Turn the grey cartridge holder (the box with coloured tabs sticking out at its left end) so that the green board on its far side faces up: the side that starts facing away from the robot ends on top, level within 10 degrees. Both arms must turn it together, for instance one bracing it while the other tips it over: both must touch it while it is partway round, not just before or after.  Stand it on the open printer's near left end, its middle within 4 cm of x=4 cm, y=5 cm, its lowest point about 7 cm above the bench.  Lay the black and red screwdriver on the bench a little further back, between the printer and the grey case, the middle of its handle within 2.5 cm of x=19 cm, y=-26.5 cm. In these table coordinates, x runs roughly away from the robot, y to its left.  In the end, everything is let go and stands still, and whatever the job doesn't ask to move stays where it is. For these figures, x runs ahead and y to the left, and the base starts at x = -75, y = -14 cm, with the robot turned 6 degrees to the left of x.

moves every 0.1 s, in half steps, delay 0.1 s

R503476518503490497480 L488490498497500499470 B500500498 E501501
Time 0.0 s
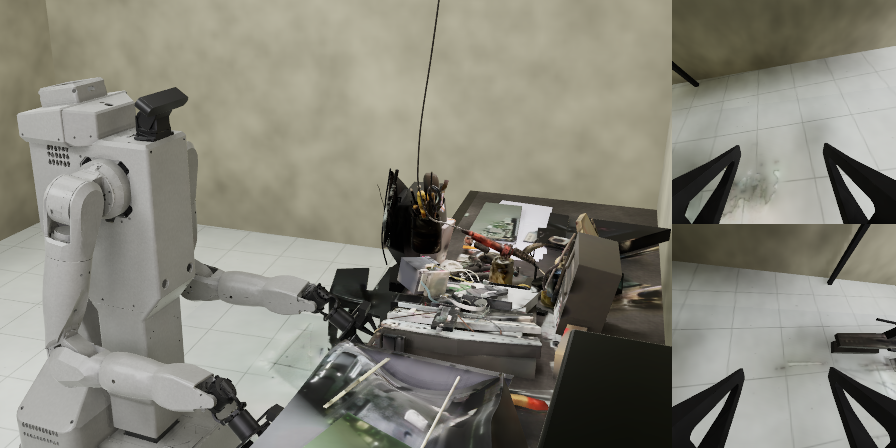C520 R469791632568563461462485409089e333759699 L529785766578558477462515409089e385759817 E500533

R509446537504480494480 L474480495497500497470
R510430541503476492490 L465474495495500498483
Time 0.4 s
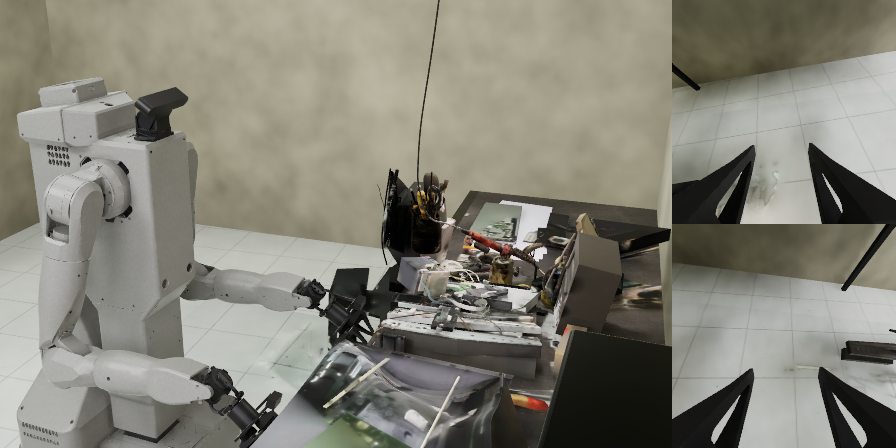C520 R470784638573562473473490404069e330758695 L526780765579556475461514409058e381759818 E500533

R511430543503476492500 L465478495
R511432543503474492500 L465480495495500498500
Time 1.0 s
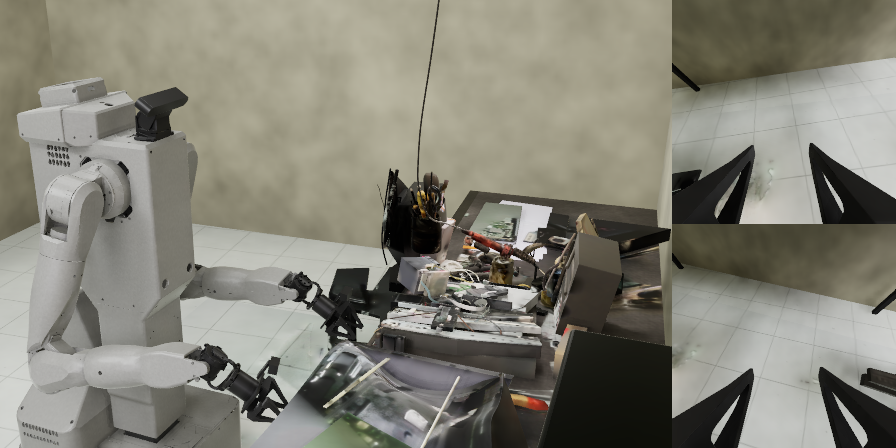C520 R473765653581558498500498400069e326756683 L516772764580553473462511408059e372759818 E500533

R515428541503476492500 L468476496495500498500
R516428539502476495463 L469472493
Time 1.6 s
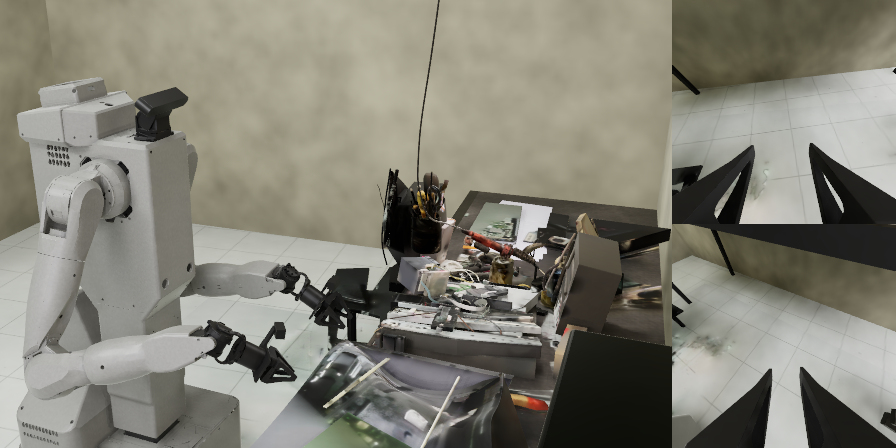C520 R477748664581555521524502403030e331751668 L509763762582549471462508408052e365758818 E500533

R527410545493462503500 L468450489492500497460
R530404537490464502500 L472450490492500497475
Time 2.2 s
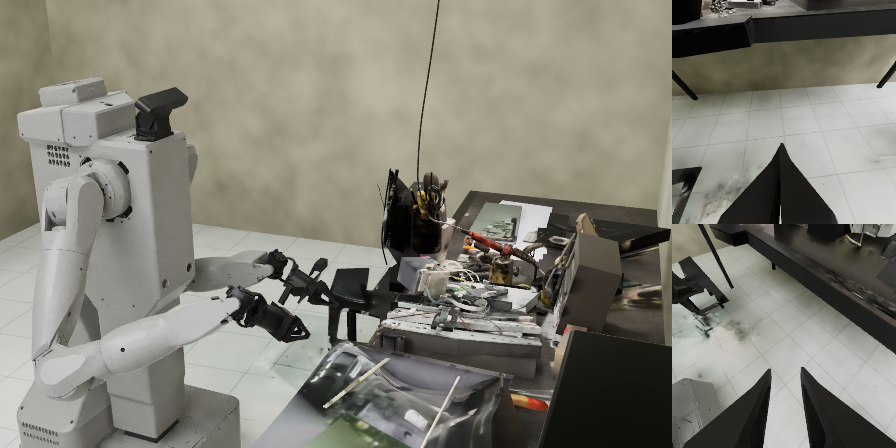C520 R483726679566560546558500418031e349737643 L501746758584542467463501407000e360757816 E500533

R539388547492450506500e617386407 L485446489494500496500
R543380552490446506500e631376414 L487444495494498496500
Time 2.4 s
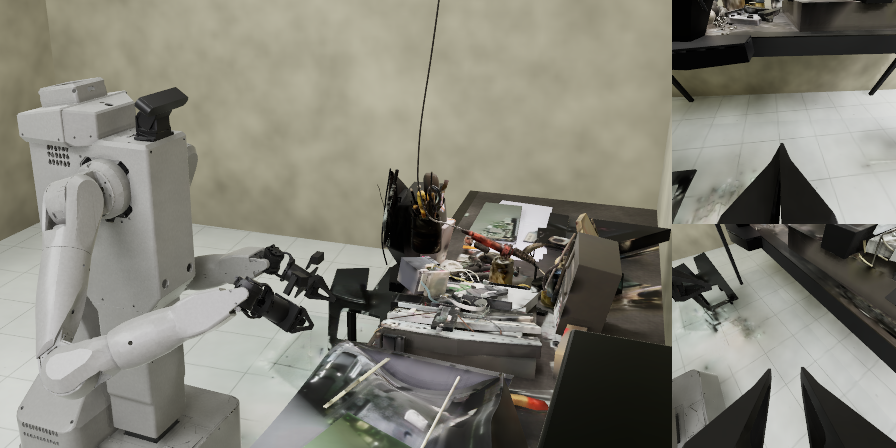C520 R485722681561561550563500422031e353733639 L499742757584541465461500408000e360757817 E500533

R551378557490442506500e646364423 L488442492491498495500
R558372563488438507500e663352433 L487438488491500495500e508502494
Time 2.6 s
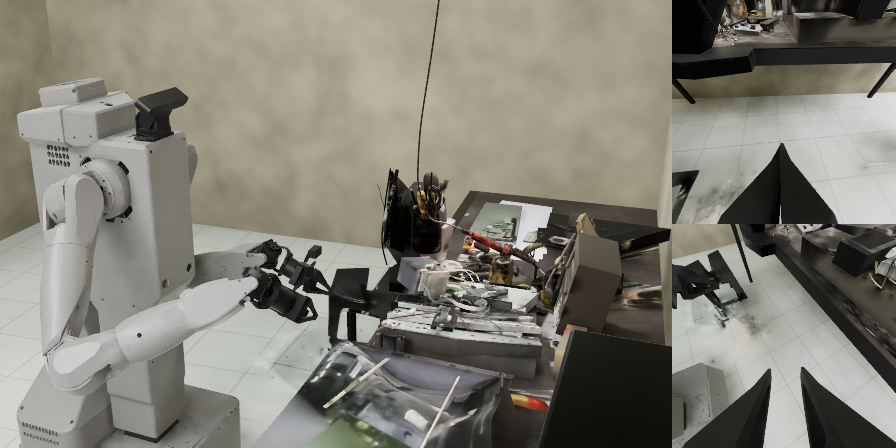C520 R487717684556562555570501428031e360728635 L498737757585539464462499408000e359757816 E500533

R567370568485436515500e683334445 L488438487491500495500e514502498
R557388554486446512500e656352453 L495460493
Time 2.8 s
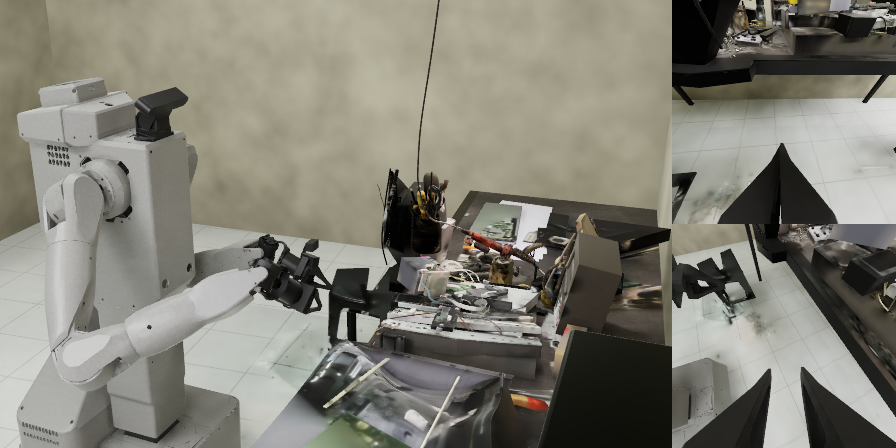C520 R490712688548564560577501436031e368722632 L496730755585537462461496408000e360757815 E500533

R565382560482442518500e674332466 L497460497497498497500
R576380564478440524500e695314481 L493454492495498498500
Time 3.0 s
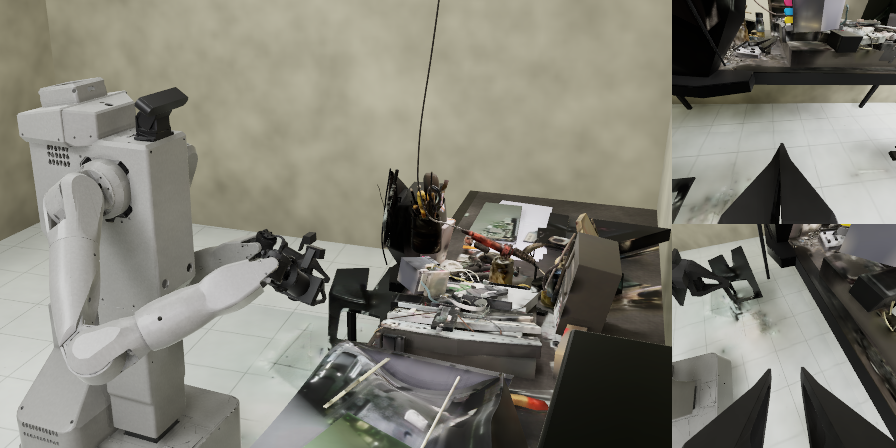C520 R492708691542566563582502443031e374717630 L496727755586536463461496408000e361757815 E500533

R589378569473438528500e713292497 L488436487491498495500e516504491
R578392563476446525500e686308500 L494456490491500495500e517502504
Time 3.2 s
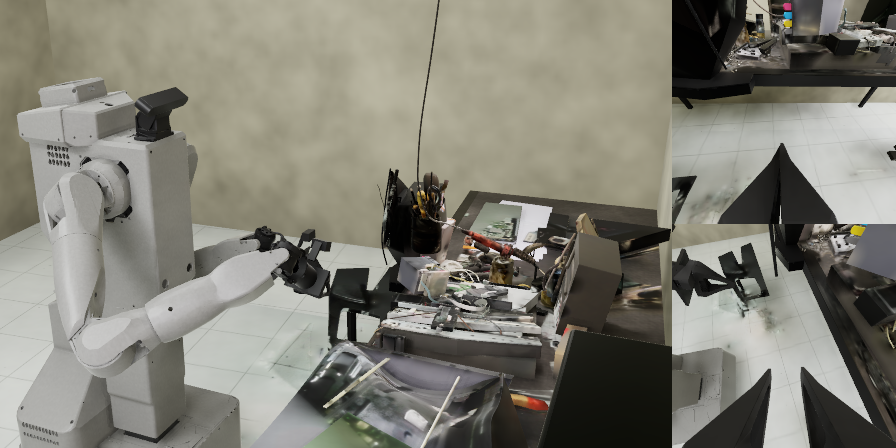C520 R494706692537567564585504447031e379712629 L495723754586534462462495408000e361758814 E500533

R587392566471444529500e697290517 L495464493496500495500
R596390566468442533500e706272534 L495460498497498497500
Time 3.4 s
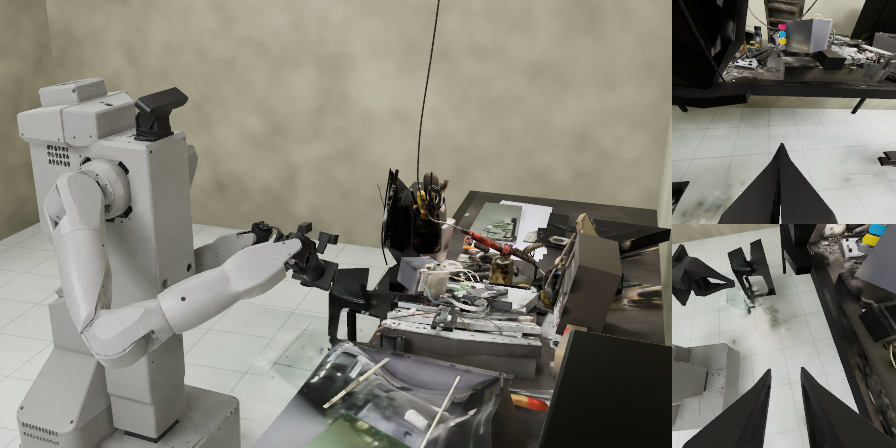C520 R497703696530569566589506454031e386707629 L493718752586532460461492408000e363758814 E500533

R585400554470450527500e677288531 L497466497
R578408548471456525500e657296531 L498474496e516502508
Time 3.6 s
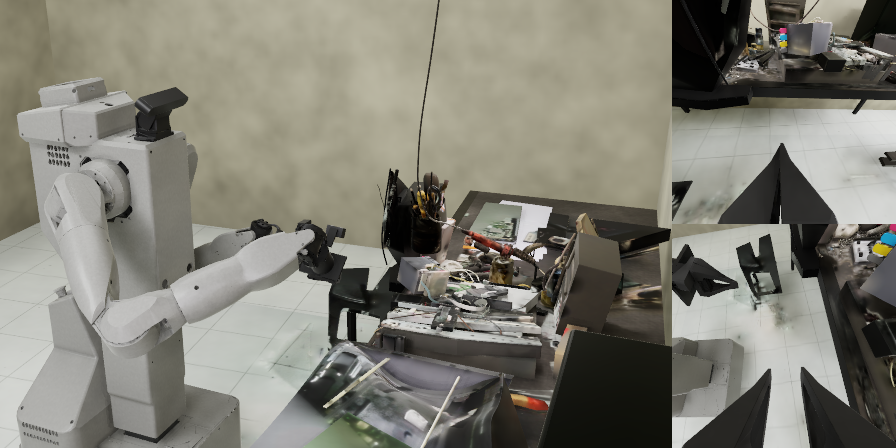C520 R500700699522572566591508460031e393701630 L493715752587531461461492408000e364758814 E500533

R585406549470456527500e663286550 L497476497497498497500e519502514
R587406549470456527500e661282566 L493464494496500495500
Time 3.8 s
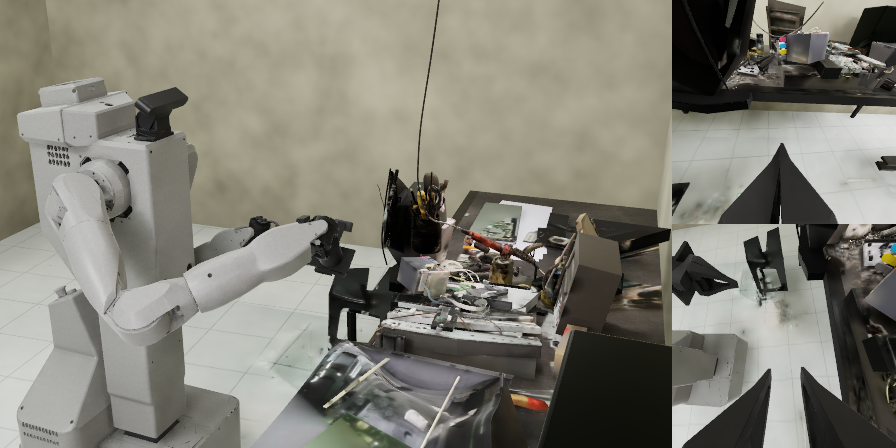C520 R504697702514575565594511468031e401692631 L492713752587530460461491408000e365758814 E500533

R589410548470456527500e656284579 L494458496496500495500
R576418538473464524500e631302572 L498472494
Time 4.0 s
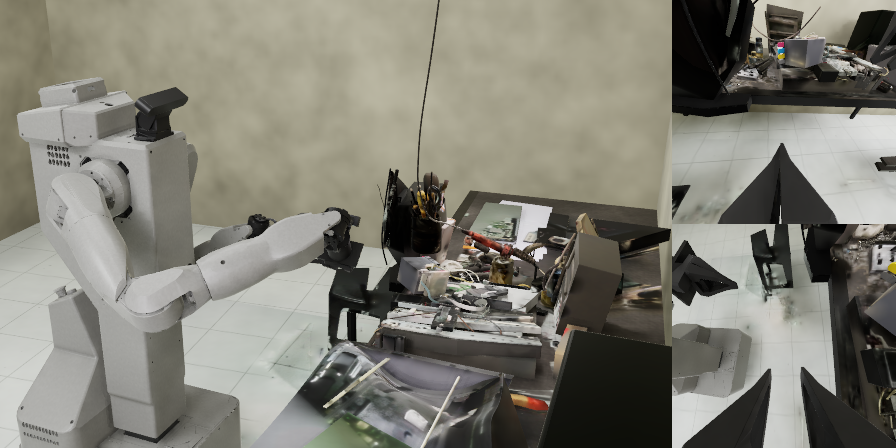C520 R507695705506577563595514474031e408685633 L491709751587528460461491409000e367758814 E500533

R573422535474466521500e618312577 L498480496497498499500
R566426529475470519500e605324576 L498482496496498500500e517502510
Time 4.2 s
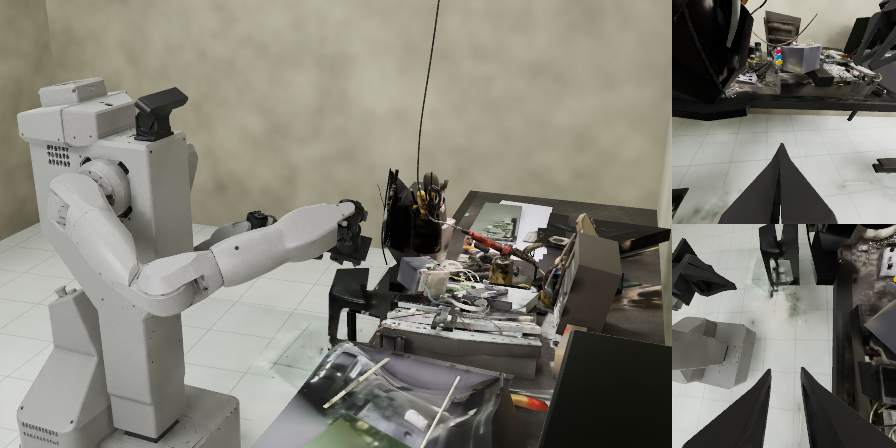C520 R510693707500579562596517478031e413679636 L491707751587527460461491409000e367758814 E500533

R561432523478474515500e589340576 L497480497e520502518
R553438519481480512500e572360570 L499480498498500496500
